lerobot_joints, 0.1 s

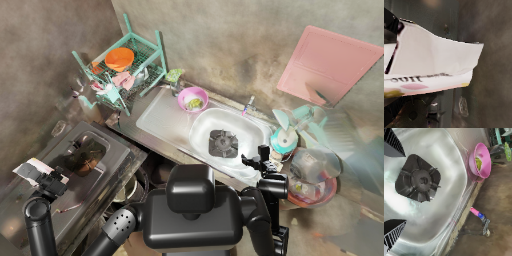R joints 26 -14 -29 -153 -6 71 40, 359 -332 271, 76 22 -61, 26 -97 -2, 94. L joints -114 137 -84 -126 144 46 82, 199 649 450, 34 57 -75, 86 -50 1, 79. Camera -116 -14 1444, 48 0 -88, -4 -100 -2
{"right_j1.pos": 25.7, "right_j2.pos": -14.2, "right_j3.pos": -29.3, "right_j4.pos": -153.1, "right_j5.pos": -5.9, "right_j6.pos": 71.5, "right_j7.pos": 39.5, "right_grip.pos": 100, "left_j1.pos": -114.3, "left_j2.pos": 136.5, "left_j3.pos": -83.7, "left_j4.pos": -126.4, "left_j5.pos": 144.2, "left_j6.pos": 46.2, "left_j7.pos": 82.2, "left_grip.pos": 83}

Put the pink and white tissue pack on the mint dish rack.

{"right_j1.pos": 25.7, "right_j2.pos": -14.2, "right_j3.pos": -29.3, "right_j4.pos": -153.1, "right_j5.pos": -5.9, "right_j6.pos": 71.5, "right_j7.pos": 39.5, "right_grip.pos": 100, "left_j1.pos": -114.9, "left_j2.pos": 131.3, "left_j3.pos": -87.5, "left_j4.pos": -126.1, "left_j5.pos": 143.6, "left_j6.pos": 42.4, "left_j7.pos": 80.0, "left_grip.pos": 41}
